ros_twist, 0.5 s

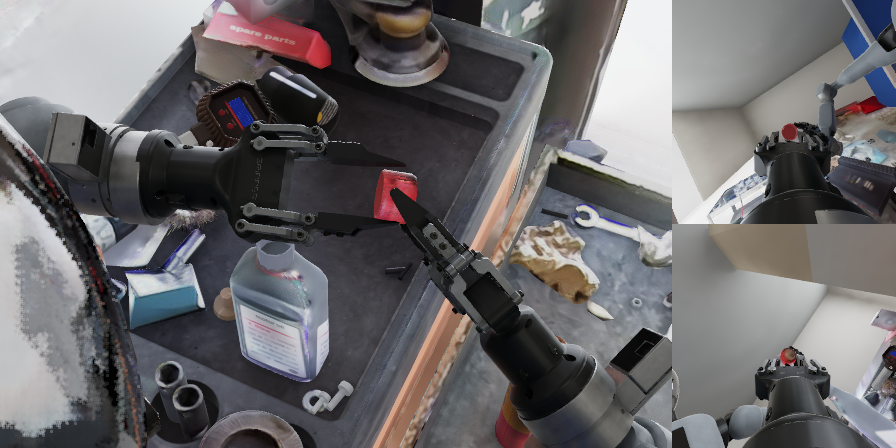R 394 113 275, 0 83 56, 47 49 -73, 37. L 393 123 277, 44 -89 14, -76 -45 -46, 43. Camera 31 -119 790, 48 39 -79, 63 -78 0

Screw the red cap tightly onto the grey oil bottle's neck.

right_twist: {linear: {x: -0.001, y: 0.001, z: 0.002}, angular: {x: 0.00, y: 0.00, z: 0.00}}
right_gripper: {position: 0.000}
left_twist: {linear: {x: -0.001, y: 0.000, z: -0.001}, angular: {x: 0.00, y: -0.01, z: 0.00}}
left_gripper: {position: 0.068}
